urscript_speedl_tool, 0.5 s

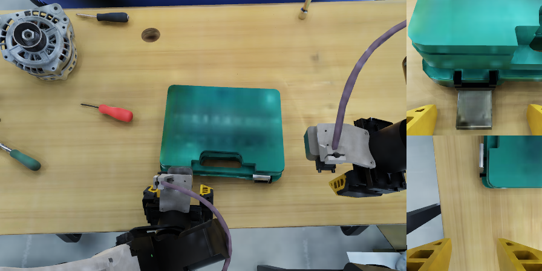R 204 427 124, -34 94 0, 5 1 100, 37. L -53 565 122, 5 62 78, 100 -2 -5, 76. Camera 578, -1 92 40, 100 1 0

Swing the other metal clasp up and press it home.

speedl(in_tool([-0.001, -0.003, 0.002, 0.01, 0.00, 0.00]), a=5) # right
rq_move(152) # right
speedl(in_tool([0.018, 0.012, -0.001, 0.01, 0.00, 0.00]), a=5) # left
rq_move(133) # left
